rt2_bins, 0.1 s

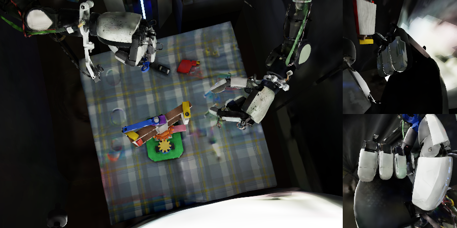R 358 -42 261, 5 53 -85, -21 -82 -53, 9, tips 39 91 69, 40 55 75, 22 77 8, 37 76 -6, 51 75 -20. L 470 110 154, -24 -94 25, 94 -29 -17, 34, tips 44 -99 68, 42 -37 70, 27 -70 9, 41 -69 -5, 55 -66 -17. Camera 666 -52 1104, -19 5 -98, 23 97 0

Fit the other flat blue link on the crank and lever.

0 128 130 132 131 118 135 255 128 128 128 128 128 128 128 128 128 128 128 128 128 128 128 121 132 133 122 138 129 173 128 128 128 128 128 128 128 128 128 128 128 128 128 128 128
